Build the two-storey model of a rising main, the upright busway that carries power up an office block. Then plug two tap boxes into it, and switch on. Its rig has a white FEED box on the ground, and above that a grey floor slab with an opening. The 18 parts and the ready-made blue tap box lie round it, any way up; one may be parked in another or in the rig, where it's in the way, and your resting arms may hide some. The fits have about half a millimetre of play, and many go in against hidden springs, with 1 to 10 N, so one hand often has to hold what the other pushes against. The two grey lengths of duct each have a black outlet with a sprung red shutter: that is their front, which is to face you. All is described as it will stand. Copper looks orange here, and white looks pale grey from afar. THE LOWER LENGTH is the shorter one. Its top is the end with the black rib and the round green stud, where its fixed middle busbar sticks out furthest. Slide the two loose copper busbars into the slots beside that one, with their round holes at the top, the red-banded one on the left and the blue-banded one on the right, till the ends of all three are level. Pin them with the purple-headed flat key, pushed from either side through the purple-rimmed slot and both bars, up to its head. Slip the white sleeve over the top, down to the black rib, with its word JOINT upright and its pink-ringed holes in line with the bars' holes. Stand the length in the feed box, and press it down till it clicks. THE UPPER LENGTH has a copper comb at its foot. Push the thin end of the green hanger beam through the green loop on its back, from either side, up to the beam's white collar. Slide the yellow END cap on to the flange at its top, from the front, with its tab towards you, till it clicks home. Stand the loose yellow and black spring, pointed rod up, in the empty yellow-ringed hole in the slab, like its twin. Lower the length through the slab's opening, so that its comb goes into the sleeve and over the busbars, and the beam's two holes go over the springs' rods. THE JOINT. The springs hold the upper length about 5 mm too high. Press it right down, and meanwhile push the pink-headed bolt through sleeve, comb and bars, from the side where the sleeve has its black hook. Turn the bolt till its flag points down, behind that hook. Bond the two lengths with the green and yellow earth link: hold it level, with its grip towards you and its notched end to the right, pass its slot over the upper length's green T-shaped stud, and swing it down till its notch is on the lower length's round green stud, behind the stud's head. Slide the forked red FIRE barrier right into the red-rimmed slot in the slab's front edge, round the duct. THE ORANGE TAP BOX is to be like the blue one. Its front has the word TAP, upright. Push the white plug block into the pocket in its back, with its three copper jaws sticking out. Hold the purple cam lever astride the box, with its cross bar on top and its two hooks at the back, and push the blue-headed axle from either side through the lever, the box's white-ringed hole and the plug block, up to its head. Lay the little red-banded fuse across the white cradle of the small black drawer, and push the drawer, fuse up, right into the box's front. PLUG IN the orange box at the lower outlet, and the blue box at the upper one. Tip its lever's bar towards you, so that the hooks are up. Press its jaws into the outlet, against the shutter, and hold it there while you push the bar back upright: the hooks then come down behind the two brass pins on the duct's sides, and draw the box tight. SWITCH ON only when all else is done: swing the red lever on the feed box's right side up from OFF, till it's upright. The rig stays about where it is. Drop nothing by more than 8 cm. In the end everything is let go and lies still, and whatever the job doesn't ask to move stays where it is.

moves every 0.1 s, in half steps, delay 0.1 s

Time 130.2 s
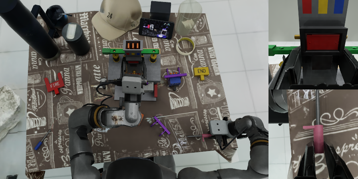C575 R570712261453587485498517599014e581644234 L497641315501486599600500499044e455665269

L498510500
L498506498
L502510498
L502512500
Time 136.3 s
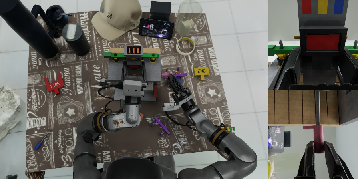C575 R528677313449483584502402482014e577661242 L498648315501486599600500499044e458677264

L502514500
L502514500
R494500499494500497490 L502514500
R488498499490500495490 L504514500
R488496501490502495490 L504514502
R494496503494502495490 L502514502
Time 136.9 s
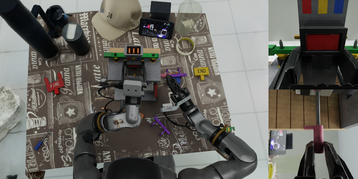C575 R526677313448486584501401484014e577661242 L497648315501486599600500499044e458677264

R498498504 L502514500
R498498502 L502514500
R498500502 L502514500
R496500502 L504514502
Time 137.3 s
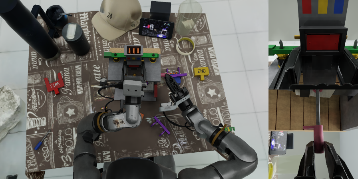C575 R525676313448489585499401486014e577661242 L498648315501486599600500499044e458677264

R492500501 L504514502
R490500501 L502514500
R486500501 L502514500
R484502501 L502514500
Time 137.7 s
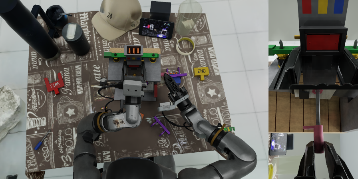C575 R524676313448489585500401487014e577661243 L498648315501486599600500499044e458677264

R484502499 L502514502
R484502499 L502514502
R482500498 L504514500
R482500498 L504514500
